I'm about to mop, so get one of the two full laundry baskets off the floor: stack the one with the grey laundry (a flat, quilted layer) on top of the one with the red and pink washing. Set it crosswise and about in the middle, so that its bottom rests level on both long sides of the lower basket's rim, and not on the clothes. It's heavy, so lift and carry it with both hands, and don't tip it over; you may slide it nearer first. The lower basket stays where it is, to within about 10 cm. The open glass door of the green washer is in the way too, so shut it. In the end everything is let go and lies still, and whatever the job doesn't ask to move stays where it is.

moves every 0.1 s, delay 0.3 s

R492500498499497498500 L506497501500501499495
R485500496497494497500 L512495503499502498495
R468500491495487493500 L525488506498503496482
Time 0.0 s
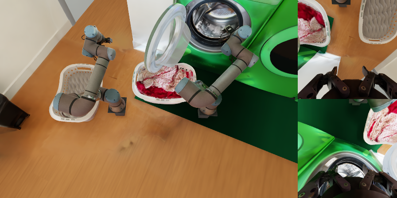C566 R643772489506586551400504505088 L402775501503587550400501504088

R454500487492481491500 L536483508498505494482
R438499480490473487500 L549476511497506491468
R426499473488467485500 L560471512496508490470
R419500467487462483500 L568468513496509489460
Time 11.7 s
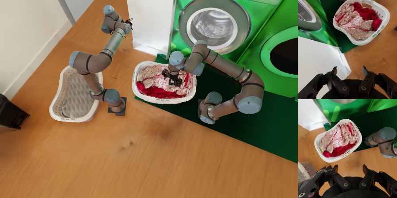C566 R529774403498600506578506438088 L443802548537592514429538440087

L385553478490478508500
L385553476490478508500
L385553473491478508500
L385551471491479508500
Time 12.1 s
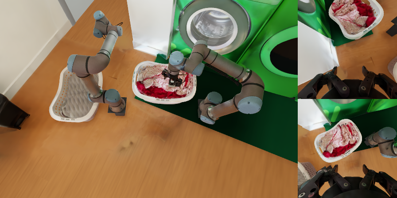C566 R529774403498600506578506438088 L413816543528595510441526424087

L386550468492479509500
L386550466492479509500
L387549464493479509500
L387548462493479509500
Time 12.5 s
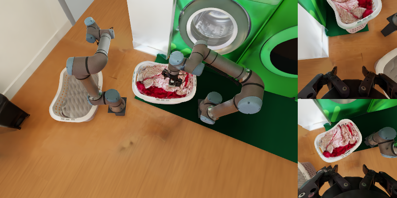C566 R529774403498600506578506438088 L389827538521597508453517414087

L388547459494479509500
L389546457495479510500
L397542458495480509500
L405538459496482509500
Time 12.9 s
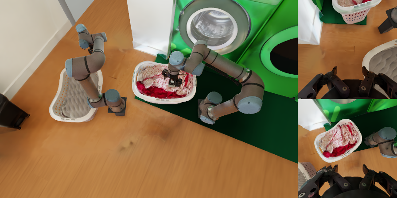C566 R529774403498600506578506438088 L362838529513599504468508406087

L424531465497485507500
L439525471498489506500
L460517479499492504500
L475510486499495502500
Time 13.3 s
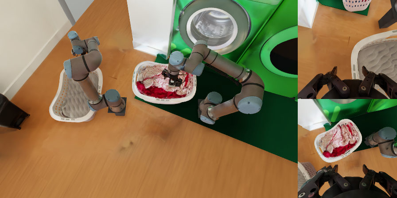C566 R529774403498600506578506438088 L334849517504600501485502401087

L487506492
L494503495
L497502497
L498501499
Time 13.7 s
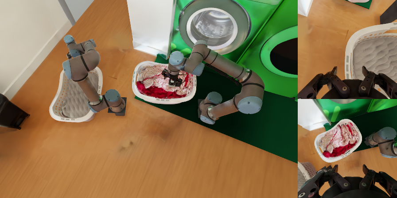C566 R529774403498600506578506438088 L326853513501600500491500400087

hold
hold
hold
hold
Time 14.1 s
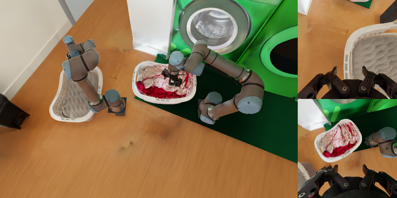C566 R529774403498600506578506438088 L325854512501600500492500400087

hold
L501504500
L501508500
L501518500
L501528500
L501536500
L501542500
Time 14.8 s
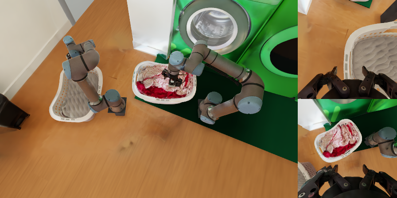C566 R529774403498600506578506438088 L324854512501600500492500400087

L501546500
L501548500
L501547500
L501546499
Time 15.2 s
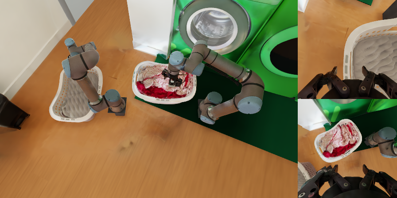C566 R529774403498600506578506438088 L324862512501600500492500400087

L502538499
L502531499
L501521499500500500460
L501514500500500500460
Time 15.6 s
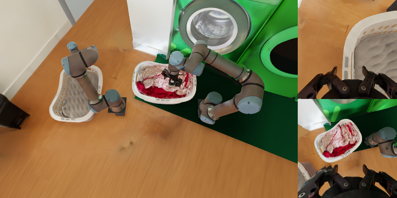C566 R529774403498600506578506438088 L324873512501600500492500400087

L501508500500501500460
L501504500
L501502500500501500460
L501501500500500500460
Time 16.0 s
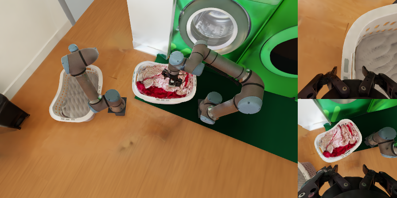C566 R529774403498600506578506438088 L324879512500600500492500400083

L501501500500500500460
L501501500500500500460
L501501499499500500460
L501501498499500500462
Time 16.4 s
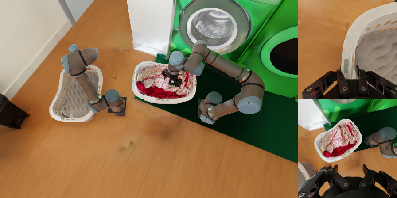C566 R529774403498600506578506438088 L324880512500600500491500400045

L501501498499500500462
L501501498499500500462
L500501498
L500501498
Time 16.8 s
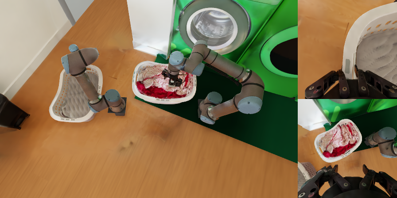C566 R529774403498600506578506438088 L325880513500600500491500400038

L500501498
L500501498
L500501498
L500501498
L500501498
L500501498
L500501498
L505500501
L509499504500502500490
L518497510500504500490
L526495515500505499490
L537495524500508499490
L546496530500509499490
L553496536500511500490
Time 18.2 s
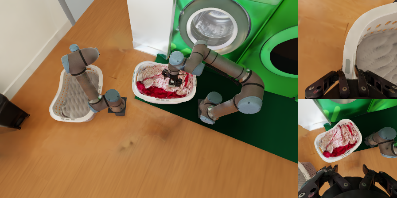C566 R529774403498600506578506438088 L326880513500600500490500401038

L559496540501512500490
L562496542501513500490
L564496544501513500490
L565496544501512500490
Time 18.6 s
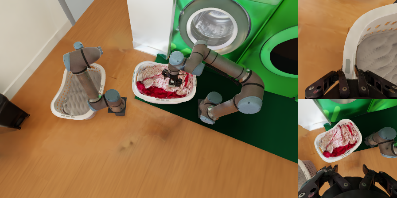C566 R529774403498600506578506438088 L336880519501600499483499402038

L565496545501512500490
L566497544501512500490
L566497544501511500490
L566497544501511500490
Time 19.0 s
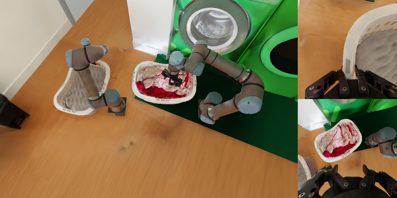C566 R529774403498600506578506438088 L351879529500600499472499404038

L567497544501511500490
L567497543501511500490
L568497543501510500490
L568497543501510500490
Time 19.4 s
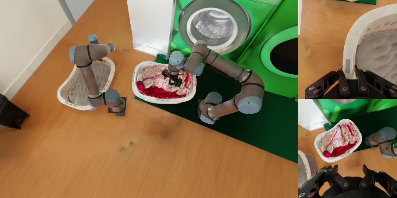C566 R529774403498600506578506438088 L366879540500600499463499407038

L568498542501510500490
L568498542501509499490
L568498542501509499490
L569498542501509499490
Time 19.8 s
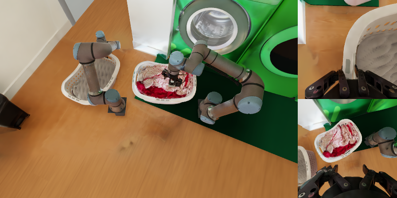C566 R529774403498600506578506438088 L381879550500600499455499411038

L569498541501509499490
L570498541501508500490
L570498540501508500490
L568498539500507500490
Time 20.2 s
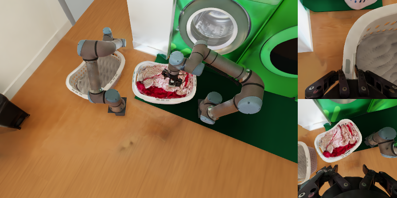C566 R529774403498600506578506438088 L397879560500600499448499414038

L566498538500507500490
L559499534500506500490
L553500530500506499490
L542500524501504499490
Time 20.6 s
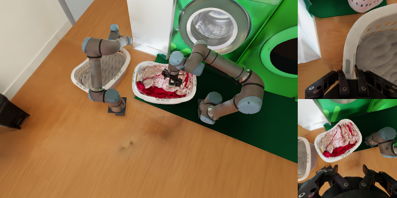C566 R529774403498600506578506438088 L415879571500600499442499418038

L534500519501503499490
L523500513
L515500509
L509500505
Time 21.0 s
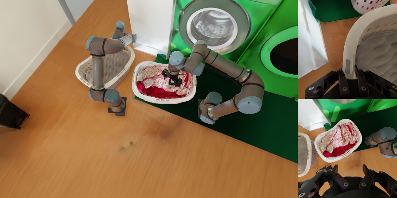C566 R529774403498600506578506438088 L425879577500600499439499421038

L505499503
L504499502
L503499502
L503499502
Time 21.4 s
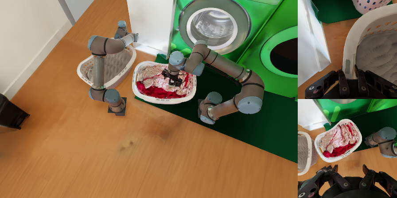C566 R529774403498600506578506438088 L429879580500600500438500421038

L502500502
L502500501
L502500501
L502499501
L502499501
L502499501
L502499501
L502499501
L502499501
R493503505 L502500501500501500540
R486505511 L502500501500501500540
R470511522499501499500 L502500501500501500540
R456516533 L502499501500500500540
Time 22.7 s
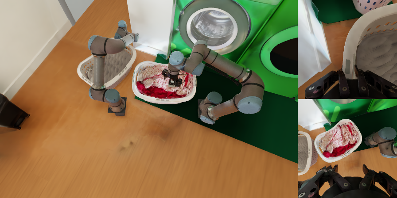C566 R529774403498600506578506438088 L429879580500600500438500421038

R440524546499502499500 L502491501500500500540
R428530556 L500481502500500500534
R420536564499502499500 L500463502500500500519
R416541569 L500446502501500500510
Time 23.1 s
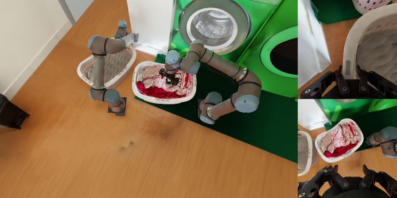C566 R523777407499600506578505437088 L429880580500600499438499422061

R415545572 L496427501501500500509
R414548573499501499500 L492413499
R416551574 L467425492501490500500
R417553575 L442441485501481500500
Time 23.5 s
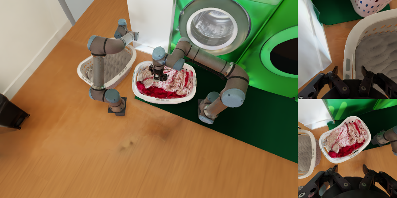C566 R504784420500600505577504436088 L429873580500600499438499422085

R418556575 L422462478501467500500
R420558575499501501500 L408479474501457500500
R421561575 L405490472500449500500
R423563575 L405495472500445500500
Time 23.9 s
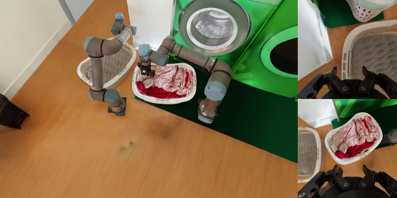C566 R484796437501600505577502436088 L423856578500600499443499418088

R425566574500500502500 L408498473501443500500
R427568574500499503500 L411499474501441500500
R429570573501499503500 L412500474501441500500
R430572573501499504500 L412500474501441500500
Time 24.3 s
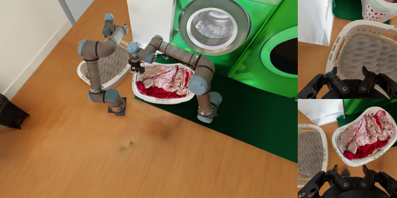C566 R464810454500600504576502435088 L402853571500600499479499402088

R432575571501499504500 L408500473501441500500
R433577570502499504500 L405500472501442500500
R439573563502498504500 L409500473501448500500
R445569558502498504500 L415500475501455500500
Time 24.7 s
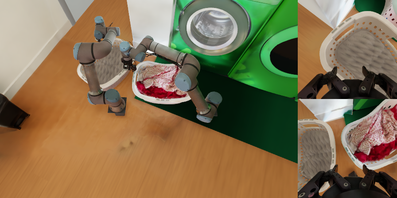C566 R446827470498600504577504436088 L380853564500600499527500404088

R457557546502498504500 L430499479500466500500
R467546537501499503500 L443499483500475500500
R478531525 L462499489500484500500
R487520516 L476499493500491500500
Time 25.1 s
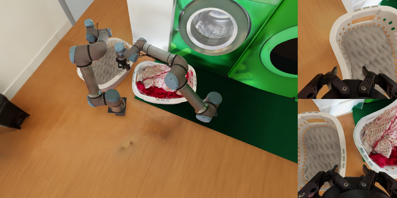C566 R429846487494600505577508437088 L357854557500600500569500427088

R493511509 L487499497500495500500
R497506505 L493499499
R499503503 L496499500
R500502502 L497499500
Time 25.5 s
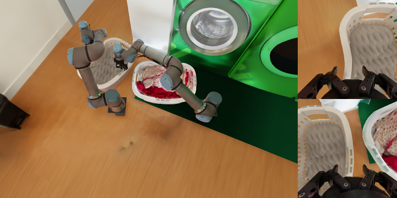C566 R424853492492600506578510438088 L349854554500600500577500436088

hold
hold
hold
hold
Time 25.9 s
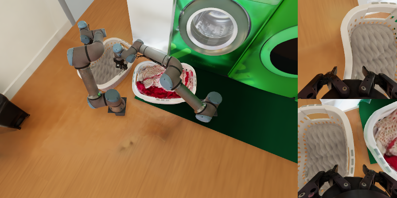C566 R423854492492600506578510438088 L348854553500600500578500437088

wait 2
R500504500 L501505500
R500508500 L501509500
R500518500 L501519501
R500527501 L501528501
R500536501 L501537501
R500543502 L501543501
